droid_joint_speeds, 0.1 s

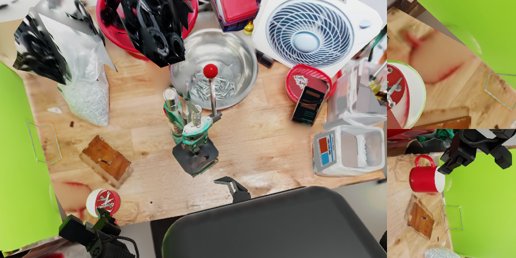R joints 41 -19 18 -102 8 -25 40, 148 3 154, 33 92 -21, 94 -34 0, 107. L joints 57 10 3 -130 44 18 46, 167 342 102, 47 42 -77, 67 -75 0, 40. Camera 164 40 950, 25 -5 -97, -21 -98 0

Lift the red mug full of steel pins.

[0.00, 0.00, 0.00, 0.00, 0.00, 0.00, 0.00, 0.00, -0.23, 0.04, 0.04, 0.32, 0.03, -0.01, -0.13, 0.62]
